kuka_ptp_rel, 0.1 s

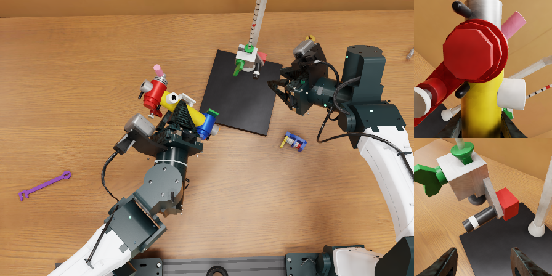R joints 3 84 63 -19 -42 -18, 393 -125 253, 56 69 -47, 71 -69 -17, 44. L joints -47 56 34 18 -40 -56, 301 87 314, 99 -12 -6, -2 -59 80, 28. Camera 34 43 928, 32 -1 -95, -3 -100 0

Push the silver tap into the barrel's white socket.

R: PTP_REL {A1 -0.82, A2 1.67, A3 1.36, A4 -0.25, A5 1.53, A6 0.93}
R: GRIP(45.4)
L: PTP_REL {A1 0.44, A2 0.33, A3 0.06, A4 -0.47, A5 1.62, A6 1.38}
L: GRIP(0.0)
